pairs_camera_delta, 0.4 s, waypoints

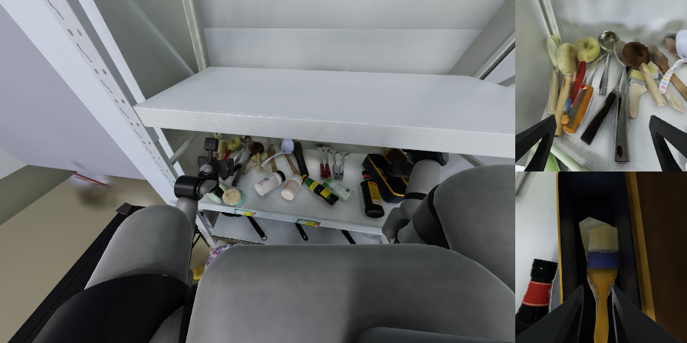R 616 2 665, 11 17 98, 98 12 -13, 27. L -150 -44 609, 13 -36 92, 99 9 -10, 89. Base. Camera 563, 0 -70 -72

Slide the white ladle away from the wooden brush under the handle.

R: position x=+4 y=-18 z=-23 rotation rx=+2.9 ry=+0.9 rz=-0.6 grip=+1 | L: position x=+1 y=+1 z=+0 rotation rx=-0.8 ry=+0.0 rz=+0.1 | base forward=+0 left=+0 turn_left=+0.0
